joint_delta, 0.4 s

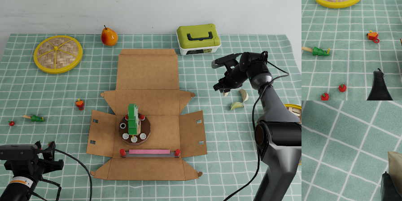R joints -3 121 -101 6 64 -27, 469 -295 78, 17 8 -98, 39 -92 -1, 25. L joints 1 24 -25 -1 35 2, 200 298 204, 85 0 -52, 0 -100 0, 35. Camera 0 -3 851, 47 0 -88, 0 -100 0

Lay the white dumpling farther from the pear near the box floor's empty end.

R598416634455429691495 L500500500500500500501
